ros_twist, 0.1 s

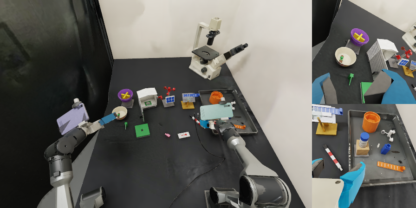R 406 -335 89, 67 -11 -74, -6 -99 10, 95. L 331 259 268, 87 -16 -47, 9 -88 46, 126. Camera -112 -6 858, 66 1 -75, 1 -100 -1

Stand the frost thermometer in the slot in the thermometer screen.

right_twist: {linear: {x: -0.050, y: 0.125, z: 0.000}, angular: {x: 0.09, y: 0.40, z: 0.17}}
right_gripper: {position: 0.096}
left_twist: {linear: {x: 0.000, y: 0.000, z: 0.000}, angular: {x: 0.00, y: 0.00, z: 0.00}}
left_gripper: {position: 0.126}
